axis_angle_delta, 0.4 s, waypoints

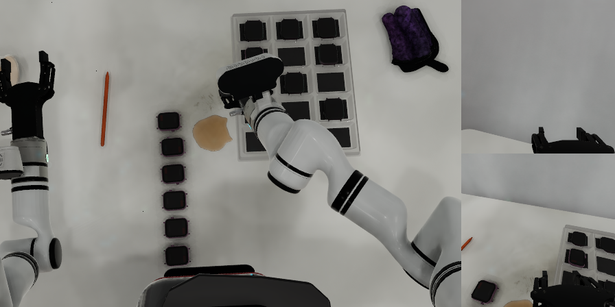R 455 -48 58, 61 18 -77, 27 -96 -1, 46. L 484 317 141, 100 7 -1, 7 -98 19, 62. Camera 96 -9 1033, 23 -1 -97, -6 -100 0

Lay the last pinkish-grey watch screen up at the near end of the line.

right position: 6.3 -3.6 -0.6; rotation: -0.01 -0.09 -1.00 16.5; gripper: 4.5
